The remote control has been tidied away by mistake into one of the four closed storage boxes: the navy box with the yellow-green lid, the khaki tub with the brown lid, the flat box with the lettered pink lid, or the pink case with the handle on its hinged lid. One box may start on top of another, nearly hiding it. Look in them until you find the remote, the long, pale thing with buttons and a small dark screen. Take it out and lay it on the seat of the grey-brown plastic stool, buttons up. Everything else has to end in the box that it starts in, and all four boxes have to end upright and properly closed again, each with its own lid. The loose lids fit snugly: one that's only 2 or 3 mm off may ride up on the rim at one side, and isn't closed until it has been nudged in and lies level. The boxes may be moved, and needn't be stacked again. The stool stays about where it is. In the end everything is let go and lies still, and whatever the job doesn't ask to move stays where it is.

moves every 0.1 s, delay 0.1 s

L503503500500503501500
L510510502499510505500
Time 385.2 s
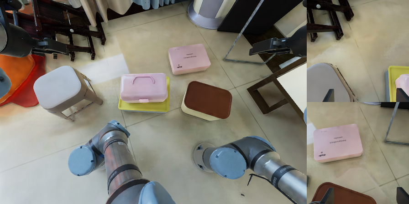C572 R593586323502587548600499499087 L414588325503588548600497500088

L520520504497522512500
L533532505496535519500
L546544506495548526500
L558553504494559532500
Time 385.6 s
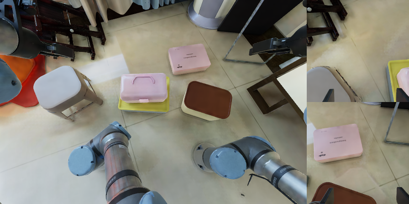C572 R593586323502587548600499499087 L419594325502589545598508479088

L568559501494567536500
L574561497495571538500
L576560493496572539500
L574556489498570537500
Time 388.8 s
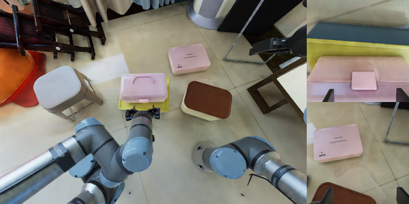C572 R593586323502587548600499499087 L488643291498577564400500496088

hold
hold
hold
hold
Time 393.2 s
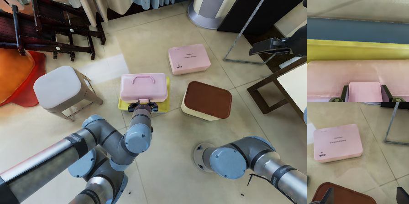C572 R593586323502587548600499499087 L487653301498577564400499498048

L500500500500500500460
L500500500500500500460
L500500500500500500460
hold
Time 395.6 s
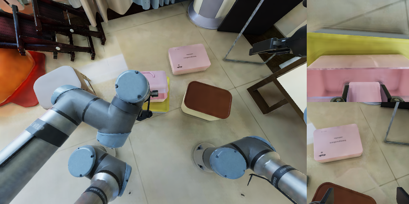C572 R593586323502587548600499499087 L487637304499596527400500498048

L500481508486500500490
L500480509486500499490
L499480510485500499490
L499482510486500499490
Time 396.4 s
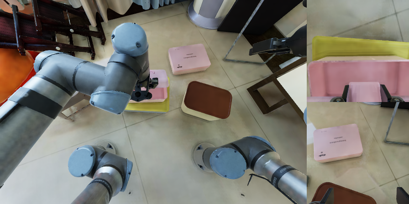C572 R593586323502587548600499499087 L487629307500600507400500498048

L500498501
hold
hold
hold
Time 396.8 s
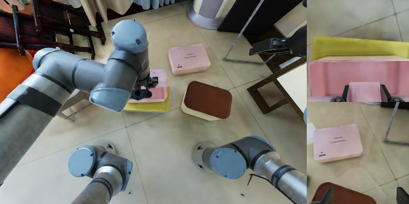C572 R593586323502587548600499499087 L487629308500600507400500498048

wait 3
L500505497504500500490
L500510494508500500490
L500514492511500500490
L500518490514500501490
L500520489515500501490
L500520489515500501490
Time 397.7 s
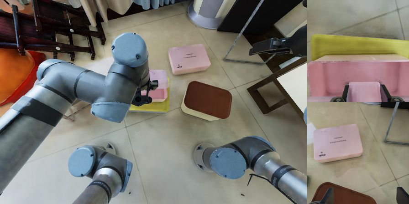C572 R593586323502587548600499499087 L487632306500599517400500498048

L500521490516500500490
L500522490516500500490
L500522491516500500490
L500522492515500500490
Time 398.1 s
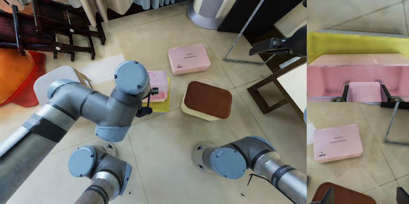C572 R593586323502587548600499499087 L487637304499595530400500498048

L500521493514500500490
L500520493513500500490
L500518494512500501490
L499516495511500501490
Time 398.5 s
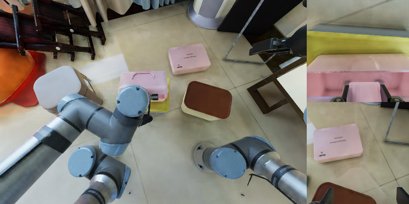C572 R593586323502587548600499499087 L487642302499591541400500498048

L499515496510500501490
L499514496509500500490
L499513497508500500490
L499512497508500500490
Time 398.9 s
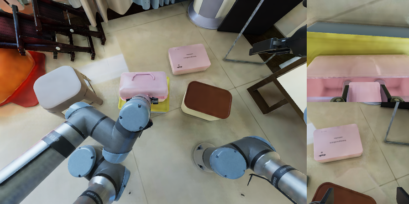C572 R593586323502587548600499499087 L487645301499588548400500498048

L500511498507500500490
L500510498506500500490
L500509498505500500490
L500508498504500500490
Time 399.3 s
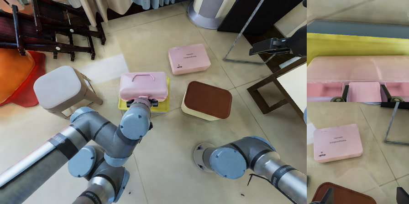C572 R593586323502587548600499499087 L487647301499585553400500498048

L500507498504500500490
L500507499504500501490
L500507499504500501490
L500507499503500501490
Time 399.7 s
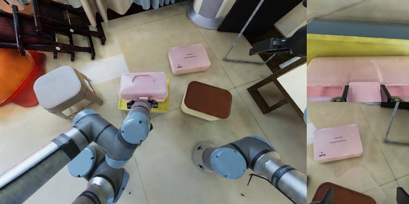C572 R593586323502587548600499499087 L487649301499583556400500498048

L500506499503500500490
L499506499
L499506499503500500490
L499506499
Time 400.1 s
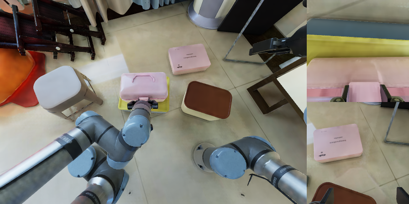C572 R593586323502587548600499499087 L487650301499581558400500498048

L499506499503500500490
L500505499
L500505498503500500490
L500505498
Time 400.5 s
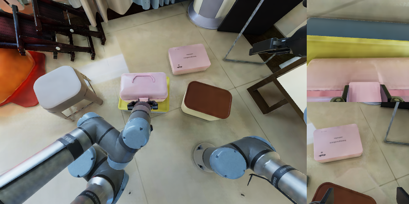C572 R593586323502587548600499499087 L487651301499580560400500498048

L500506498503500500490
L500505499
L500504499
L500503499
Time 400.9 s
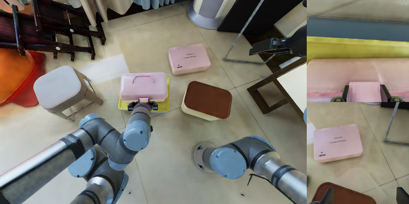C572 R593586323502587548600499499087 L487652301499578562400500498048

L500502499
hold
hold
hold
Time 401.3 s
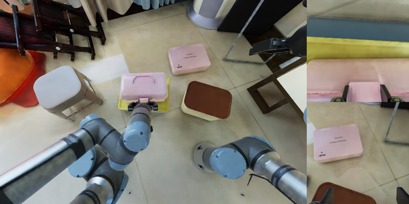C572 R593586323502587548600499499087 L487652301499578563400500498048

L499501499499500501516
L499500500500500501516
L499500500500500501516
L499499500500500500516
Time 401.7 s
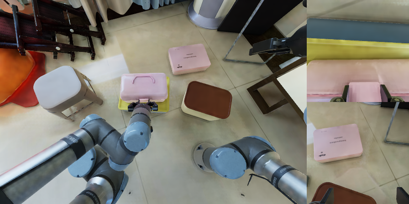C572 R593586323502587548600499499087 L487652300499578562400500498049

L500499501500500500514
hold
hold
hold
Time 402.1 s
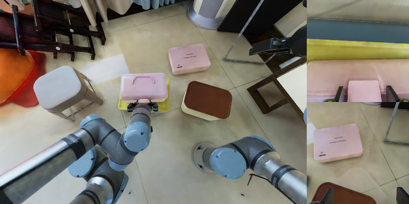C572 R593586323502587548600499499087 L487652301499578562400500498064

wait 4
L500495496
L500491492
L500487488
L500484486
L500482485
L500481484
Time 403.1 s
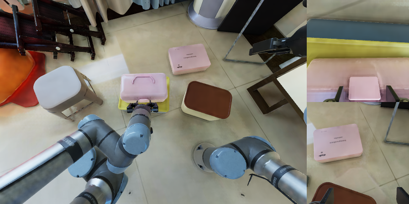C572 R593586323502587548600499499087 L487649298499578562400500498064

L500481484
L500483486
L500488490
L500492493
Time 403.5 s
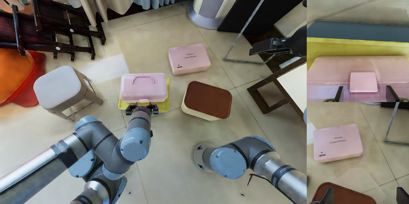C572 R593586323502587548600499499087 L487644295499578562400500498064

L500496496
L500498498
hold
hold
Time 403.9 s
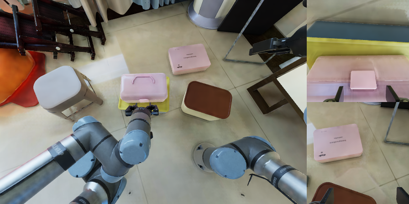C572 R593586323502587548600499499087 L487643294499578562400500498064

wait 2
L501500500499501501500
L506497503498504503500
L512494506496509507500
L521490510494516511500
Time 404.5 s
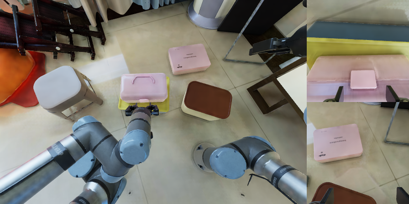C572 R593586323502587548600499499087 L488643294499579562400498500064

L528486513491522515500
L535482516489528518500
L540479517487533520500
L543477518486537522500
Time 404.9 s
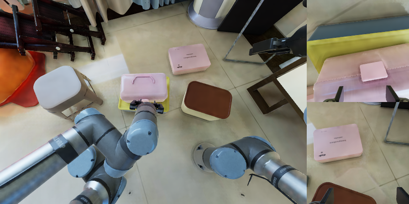C572 R593586323502587548600499499087 L495639297499583556403486519064

L544476519485539522500
L544476518485540521500
L542477517485539519500
L539479515486537516500
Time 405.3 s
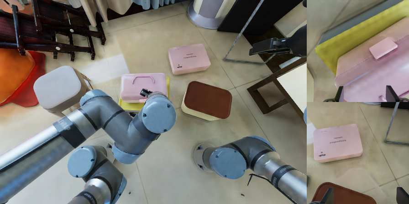C572 R593586323502587548600499499087 L505633302500589545418474551064

L534481513488533514500
L528485510490527511500
L520489508493520508500
L513493505495513505500
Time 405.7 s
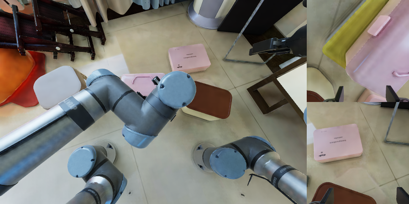C572 R593586323502587548600499499087 L513629304500593536438472573064

L507496503497508503500
L504498502498504501500
L502500501
hold
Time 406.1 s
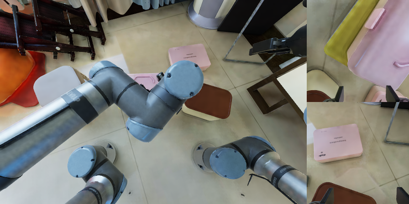C572 R593586323502587548600499499087 L515627305500594534443472578064

hold
hold
L501501501500501501500
L505500503498505502500
L512500505496511504500
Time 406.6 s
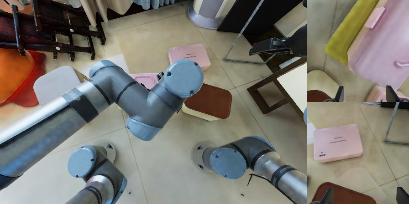C572 R593586323502587548600499499087 L515628305501594533444473578064

L519500508494518506500
L527501511491524507500
L533502514489530508500
L538503516487535509500
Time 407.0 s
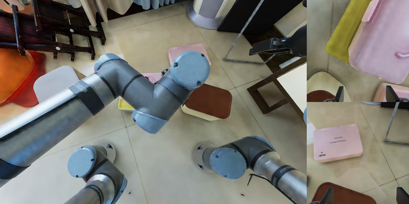C572 R593586323502587548600499499087 L520628307500596528458475588064

L542504517486539509500
L544505517485541508500
L544507517485542507500
L542508516485541506500
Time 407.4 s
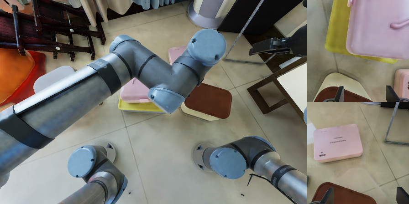C572 R593586323502587548600499499087 L530629312500599516491484598064

L539509515486538504500
L534508513488534503500
L529507510490528502500
L521506507492520501500
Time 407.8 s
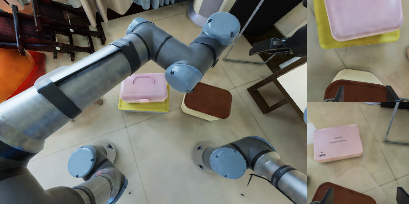C572 R593586323502587548600499499087 L539631315500600504522496598064

L514504504495513500500
L508502502497507500500
L504501501499504500500
hold
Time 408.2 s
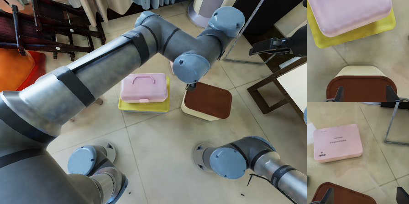C572 R593586323502587548600499499087 L543632316500600500532500595064

hold
hold
R500501500500501500500
R502504499499503502500
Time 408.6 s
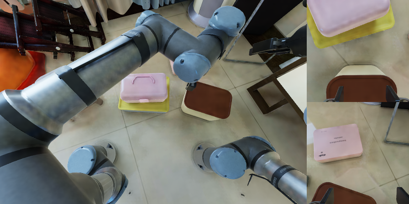C572 R593586323502587548600499499087 L543632316500600500533500594064

R504508497498508503500
R506514495496513506500
R509520492495518508500
R511526490493524510500
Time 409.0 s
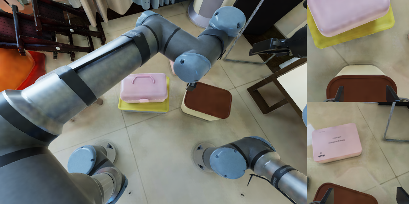C572 R594588323502588547600502492087 L543632316500600500533500594064

R513532487492529512500
R515536485491534514500
R516540482490538515500
R518543479489542516500
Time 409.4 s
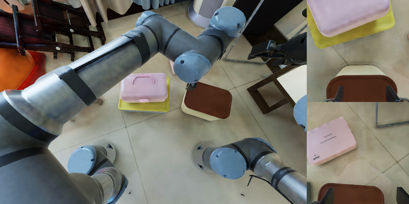C572 R597595320504591540594511467087 L543632316500600500533500594064

R518545477489545516500
R519546474488548515500
R519547472488550515500
R518547470488552514500
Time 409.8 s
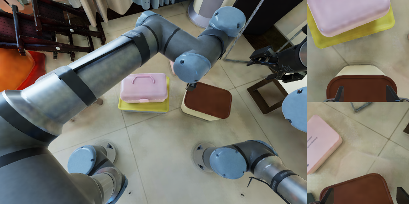C572 R601606314505595530573517434087 L543632316500600500533500594064

R517546469488552513500
R516545468488552512500
R515543468488551511500
R514540468488550510500
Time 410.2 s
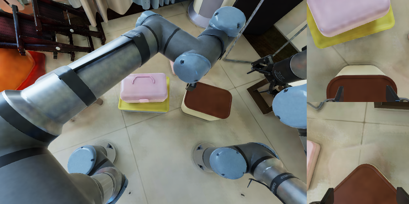C572 R605616307504598518536515408087 L543632316500600500533500594064

R512538468489548509500
R511535469489545507500
R509531471490541506500
R508527474491536505500
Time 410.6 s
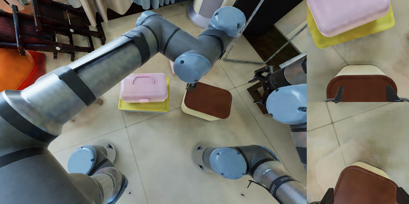C572 R608625299502600508497508400087 L543632316500600500533500594064

R506523478492531504500
R504518482494525503500
R503513487496518502500
R502509492497511501500
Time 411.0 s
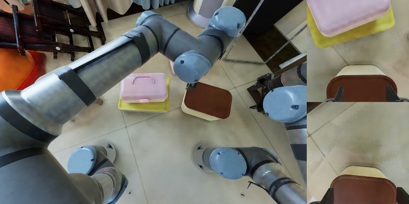C572 R610630294500600502473502404087 L543632316500600500533500594064

R501505495498506501500
R500503497499503500500
R500502498
hold
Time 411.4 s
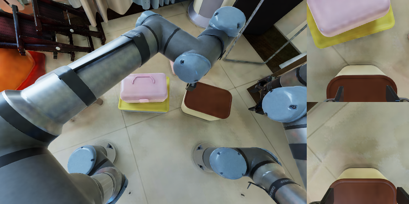C572 R610631293500600500468500405087 L543632316500600500533500594064

hold
hold
hold
hold
R500506501500500500475 L499506500
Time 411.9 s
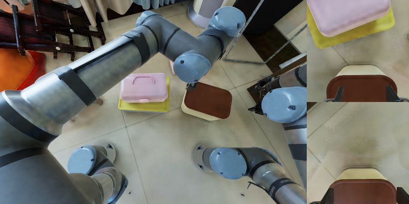C572 R610632293500600500467500405087 L543632316500600500533500594064

R499512501500500500475 L499512501
R499512501500500500475 L499513501
R499516501 L499518501
R499519501500500500487 L499520500
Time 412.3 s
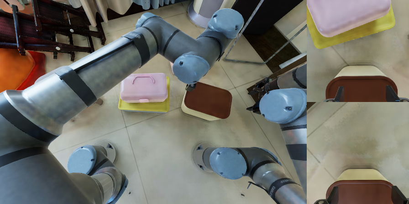C572 R610634293500600500467500405062 L543634316500600500533500594064

R499521501 L498522500
R499521501 L498522500
R499520501 L498522500
R499519501 L498520500
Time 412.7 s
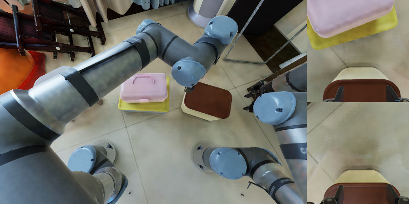C572 R610639293500600500468500405063 L542639317500600500533500594064

R499517501 L499519500
R499516501 L499517500
R499515501 L499516500
R499513501 L499515500
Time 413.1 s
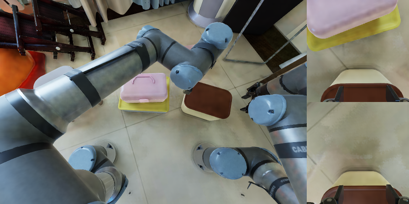C572 R609643293500600500468500405063 L542643317500600500533500594064

R500512501 L499513500
R500511501 L499512500
R500510501 L499511500
R500509501 L499510500
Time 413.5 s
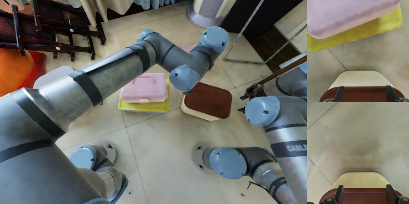C572 R609645293500600500468500405063 L542645317500600500533500594064

R500508501 L499509500
R500506501 L499508500
R499506501 L499507500
R499505501 L499507500
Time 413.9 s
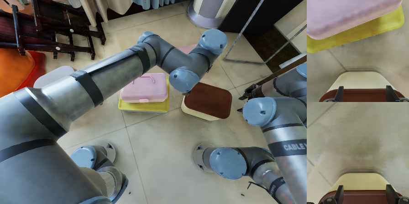C572 R609647294500600500468500405063 L542647317500600500533500594064

R499505501 L499507500
R500505501 L499506500
R500505501 L500506500
R500505500 L500506500
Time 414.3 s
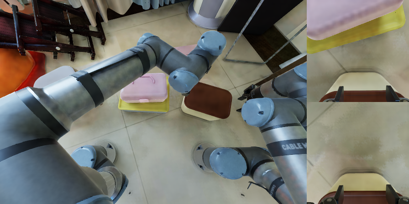C572 R609649294500600500468500405063 L542648317500600500533500594064

R500504500 L500506500
R500504500 L500506500
R500504501 L499506500
R500504501 L499506500
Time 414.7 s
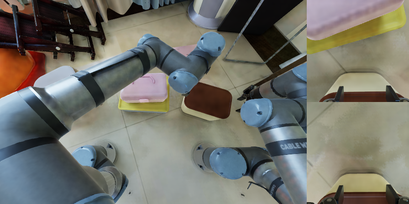C572 R609649294500600500468500405063 L542649317500600500533500594064

R500504501 L499506500
R500505501 L499505500
R500504500 L500505500
R500503500 L500504500
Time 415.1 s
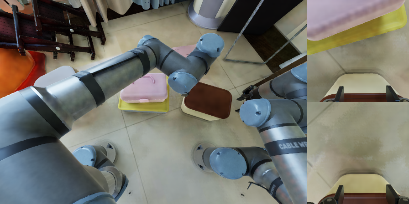C572 R609650294500600500468500405063 L542650317500600500533500594064

R500502500 L500503500
L500502500
L500502499
hold
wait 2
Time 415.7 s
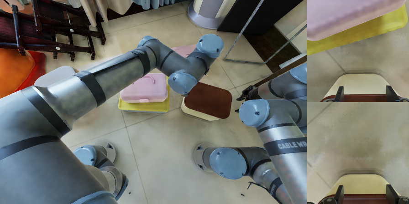C572 R609651294500600500468500405063 L542651317500600500533500594064

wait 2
R500504500 L500504500
R500508500 L500507500
R500513500 L500512500
R500517500 L500516500
R500519500 L500519500
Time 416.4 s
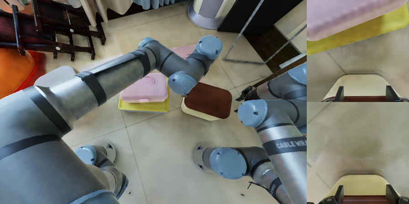C572 R609653294500600500468500405063 L542653317500600500533500594064

R500520500 L500520500
R499518500 L500518500
R499515500 L501515500
R497510501 L503510499
